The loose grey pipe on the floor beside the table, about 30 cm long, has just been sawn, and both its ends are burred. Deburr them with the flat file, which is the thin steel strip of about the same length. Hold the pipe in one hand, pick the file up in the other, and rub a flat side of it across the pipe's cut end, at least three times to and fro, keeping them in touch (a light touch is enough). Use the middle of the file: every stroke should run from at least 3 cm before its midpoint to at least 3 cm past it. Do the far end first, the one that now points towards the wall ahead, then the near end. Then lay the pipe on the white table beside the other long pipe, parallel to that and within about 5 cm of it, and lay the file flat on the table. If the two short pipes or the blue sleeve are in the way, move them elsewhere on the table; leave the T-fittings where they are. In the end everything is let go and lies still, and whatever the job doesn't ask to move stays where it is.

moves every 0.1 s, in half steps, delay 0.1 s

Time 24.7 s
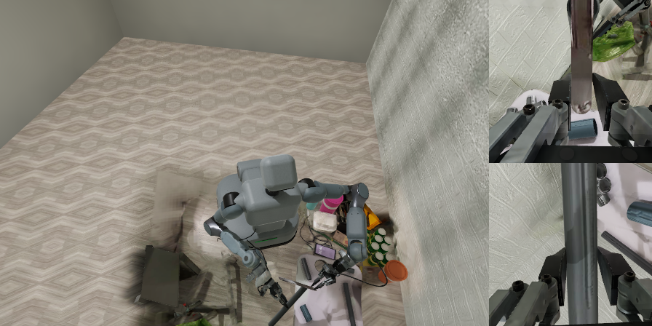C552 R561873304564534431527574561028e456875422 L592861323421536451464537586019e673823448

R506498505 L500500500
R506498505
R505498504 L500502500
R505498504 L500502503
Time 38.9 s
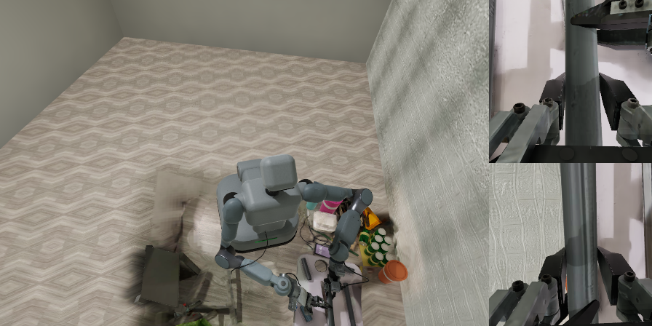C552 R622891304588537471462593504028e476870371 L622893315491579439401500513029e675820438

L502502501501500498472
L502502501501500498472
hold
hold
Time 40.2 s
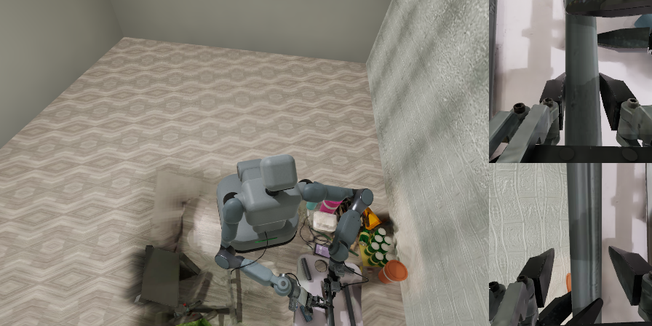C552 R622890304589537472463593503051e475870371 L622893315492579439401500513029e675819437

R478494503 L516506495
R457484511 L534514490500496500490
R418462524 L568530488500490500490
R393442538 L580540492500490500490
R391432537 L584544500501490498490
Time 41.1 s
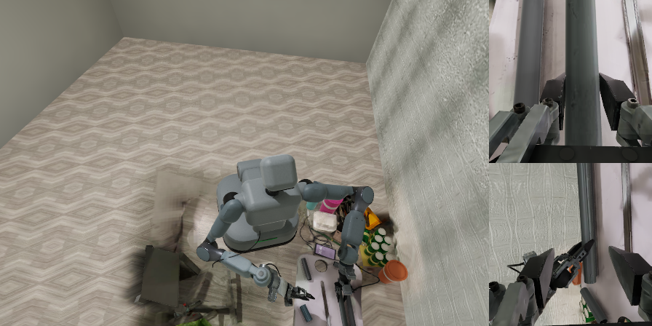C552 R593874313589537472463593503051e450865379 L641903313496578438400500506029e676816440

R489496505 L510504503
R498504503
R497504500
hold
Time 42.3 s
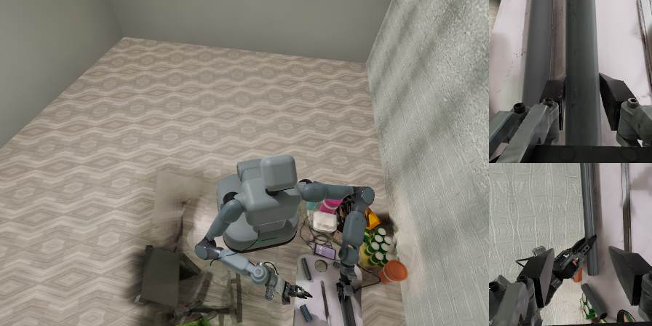C552 R591872314589537472463593503051e448865381 L644907313497578437400500505029e676816439

L502532504
L503524502
L502518501
L499510502
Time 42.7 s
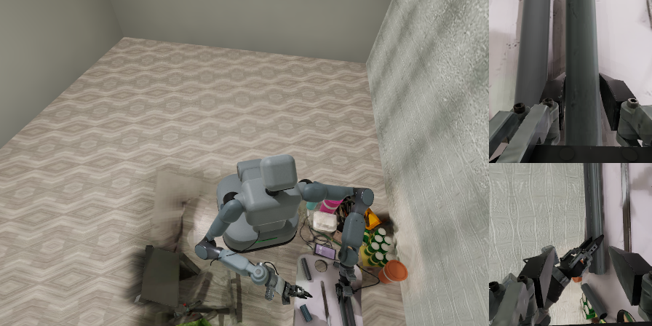C552 R591872314589537472463593503051e448865381 L644912313497578438400500505029e676817439

L499506502
L499504502
L499504502
L499504502
L500504503
hold
L500502503501500498514
L500502503501500498512
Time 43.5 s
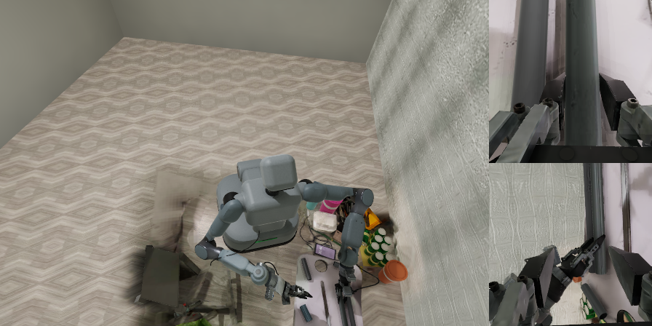C552 R591873314589537472463593503051e448865381 L644912313497578438400500506029e676818439

L500502500500500500511
hold
hold
hold
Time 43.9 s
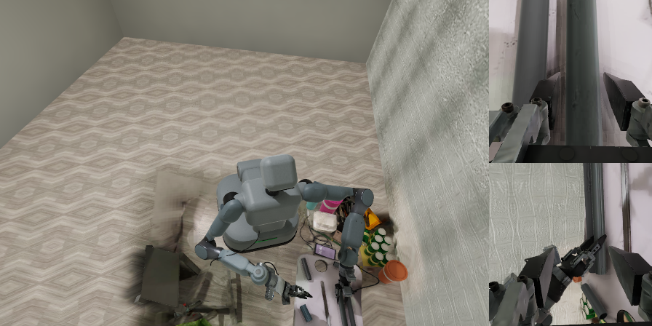C552 R591873314589537472463593503051e448865381 L644912313497578438400500506039e676818439

hold
L499492504
L499484504
L500460510496500499500
L500442510489500502500
L499422514479502502500
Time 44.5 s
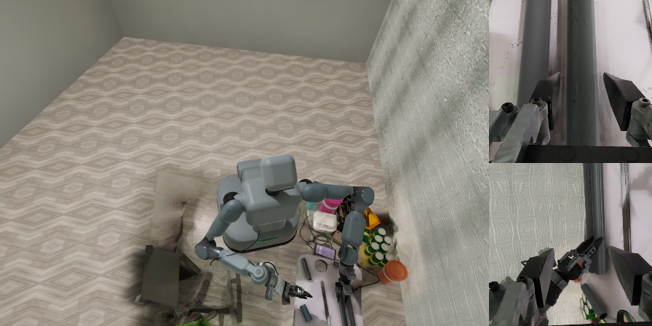C552 R591873314589537472463593504051e448865381 L644908314497577436400500505040e676814441

L496416519474502501500
L495420521474502501500
L491428518476502502500
L495454516484500501500
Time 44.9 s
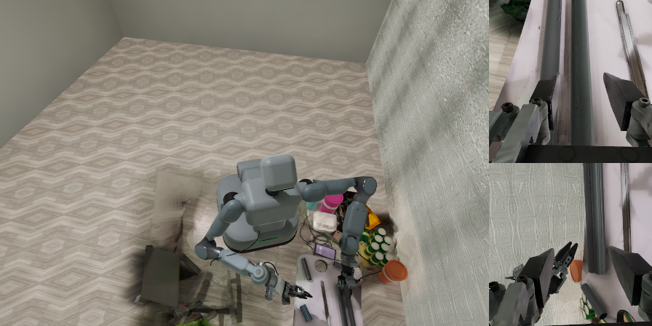C552 R591873314589537472463593504051e448865381 L645891317496564423400500506040e677801449

L495472514490500500500
L495488506
L498496503
L498500503
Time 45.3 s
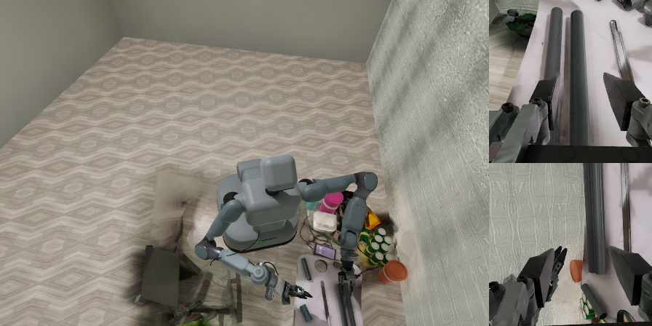C552 R591873314589537472463593504051e448865381 L645886318496558419400500506040e677795452

hold
hold
hold
hold
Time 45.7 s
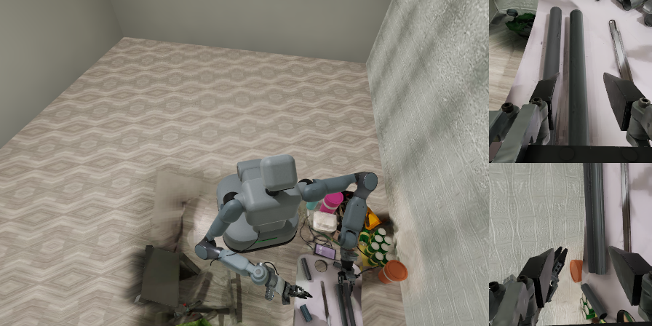C552 R591873314589537472463593504051e448865381 L644886318495558419400500506040e677795452

hold
hold
hold
hold
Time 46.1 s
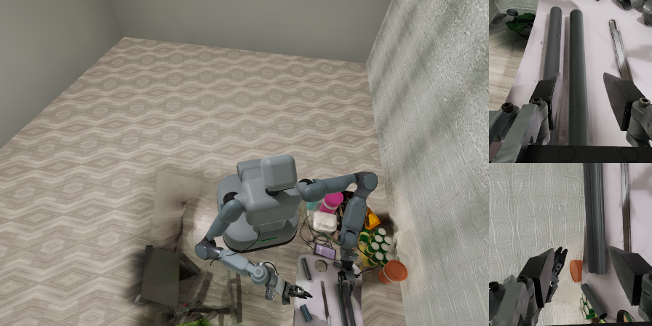C552 R591873314589537472463593504051e448865381 L644886319496558419400500506040e677795452

hold
hold
hold
hold
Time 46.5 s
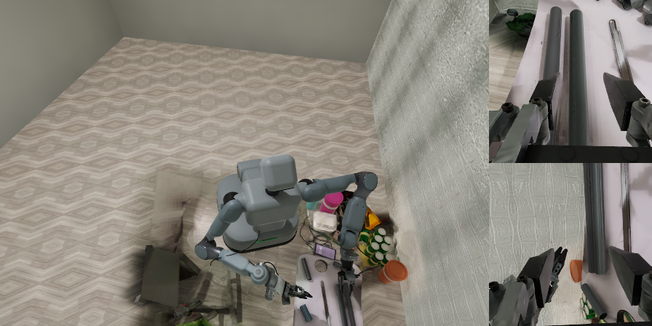C552 R591873314589537472463593504051e448865381 L644886319496558419400500506040e677795452

hold
hold
hold
hold
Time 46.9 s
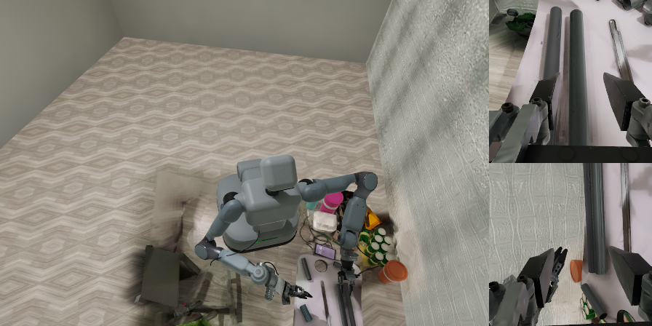C552 R591873314589537472463593504051e448865381 L644886319496558419400500506040e677795452

done
